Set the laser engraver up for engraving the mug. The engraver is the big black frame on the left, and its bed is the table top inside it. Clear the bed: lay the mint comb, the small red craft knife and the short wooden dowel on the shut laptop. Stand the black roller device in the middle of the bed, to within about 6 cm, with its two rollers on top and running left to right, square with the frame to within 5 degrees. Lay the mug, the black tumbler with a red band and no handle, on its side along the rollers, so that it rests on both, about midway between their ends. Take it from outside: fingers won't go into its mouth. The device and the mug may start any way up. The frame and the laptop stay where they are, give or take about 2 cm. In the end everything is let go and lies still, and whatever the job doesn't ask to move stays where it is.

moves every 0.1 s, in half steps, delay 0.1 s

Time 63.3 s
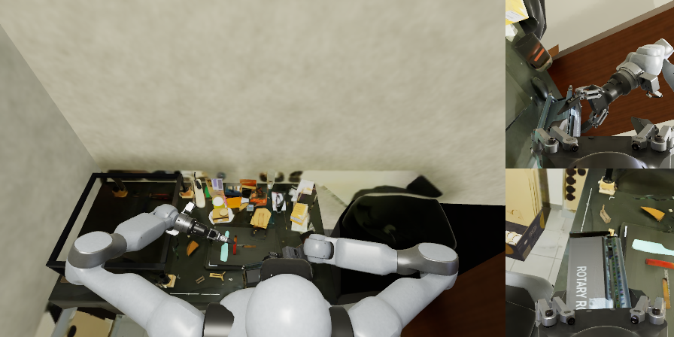C550 R510780346438578496477486596079e637696323 L482749363593520470508408462089e384678319

R487446534519456494490 L498500504
R488442537519458494490 L503496506498500502500
R488440539519460494490 L505498506496500504500e514476519
R488438539521460494490 L507498507e516470522
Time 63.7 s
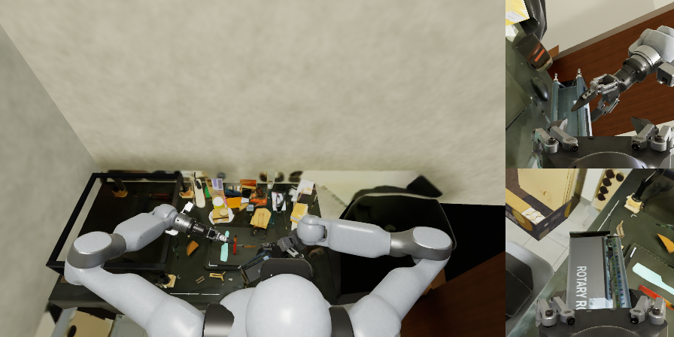C550 R507768350444582486446476580079e631687332 L482749364593521470509407464089e385677319

R490438539521458492490 L504504504498502504500
R492446535517466494490e467476532 L506506501
R491456533515474494490e474486525 L510506503498502504500
R495470525510484497490 L512508501e516482522
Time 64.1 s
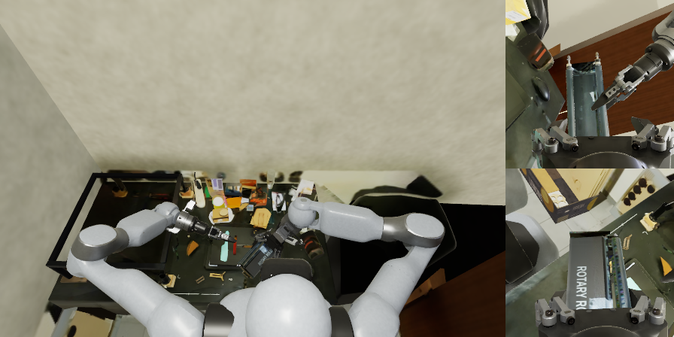C550 R506758354453586482425471559079e625681339 L484749365592523469511407465089e387673323

R494474521508488497490 L514506501498502502500e519480524
R500484520506494497490 L508506497
R498490518 L506504499498500502500
R499496514 L504504500
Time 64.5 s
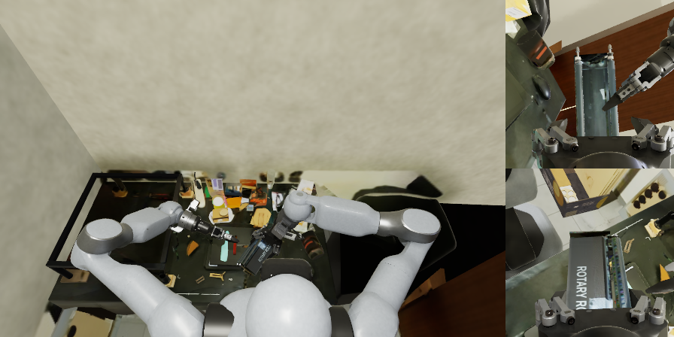C550 R505755355455587481420470552079e622679341 L486750365592524468512407466089e390671326

R499496512 L506502497e516482516
R501496512 L504502500498500502500e518478520
R501498512 L502502498
R501498512
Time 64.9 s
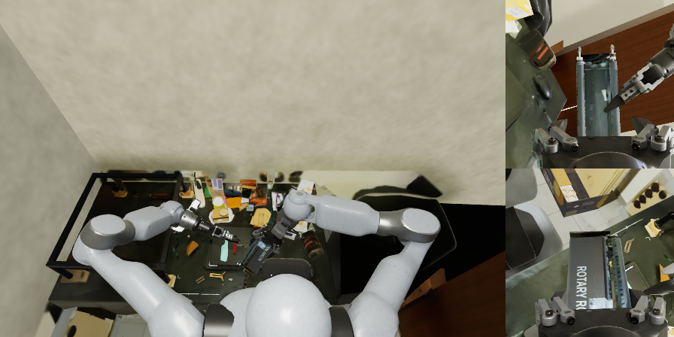C550 R505754356455587482420470552079e622679341 L487750366592524468513407466089e392669328

R501498510
R501498506
R500500504
hold
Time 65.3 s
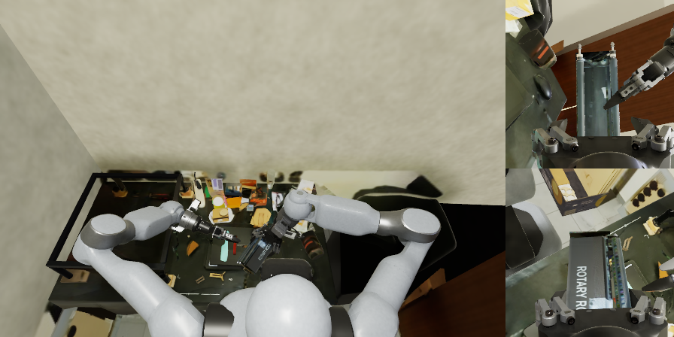C550 R505754357455587482421470553079e622679341 L487750365592524468513407466089e392668328

hold
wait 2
L515506494
L529514489
L544516481498502498500
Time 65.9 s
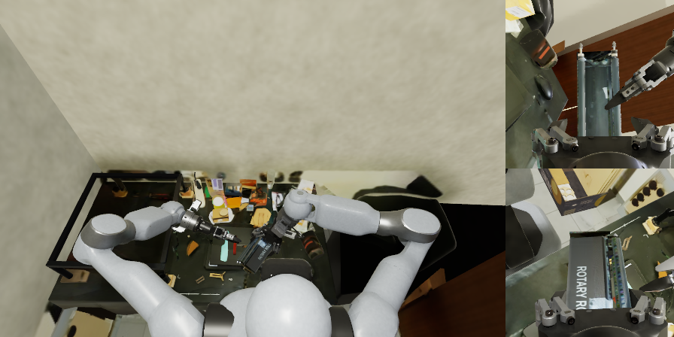C550 R505754357455587482421470553079e622679341 L489752365592525468514407466089e393669329

L550516479
L535510484
L529506487e516492516
L531508491e518490520
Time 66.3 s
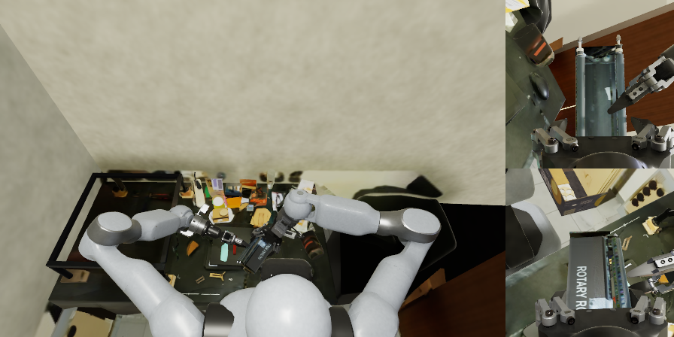C550 R505754357455587482421470553079e622679341 L497754362592524468513406467089e395670332

L531510485
L517506490
L515504492
L517504494
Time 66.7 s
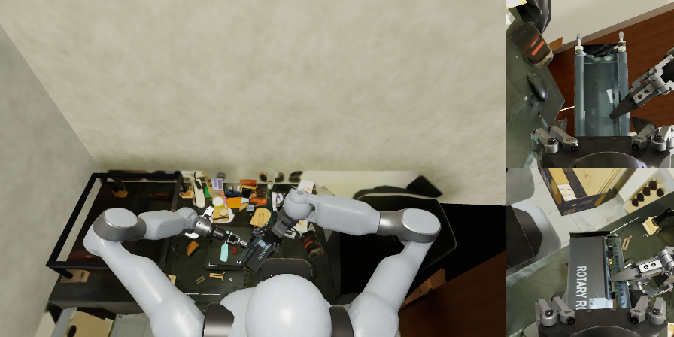C550 R505754357455587482421470553079e622679341 L501755360591524468513406467089e397669335

L517504494
L513504495e513492513
L510502497e513488513
L507502493
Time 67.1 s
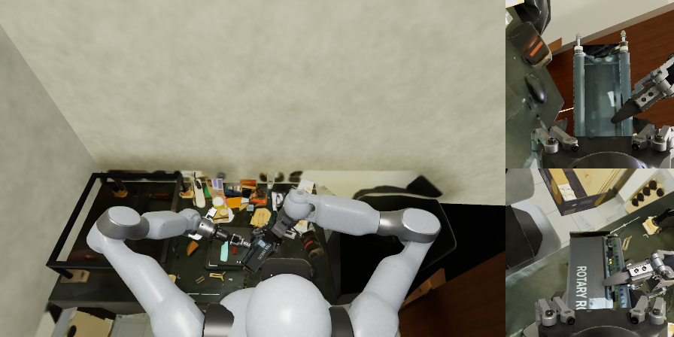C550 R505754357455587482421470553079e622679341 L504756359591524467513406467089e399668336

L510500495
L510502497
L508502497
L506502497
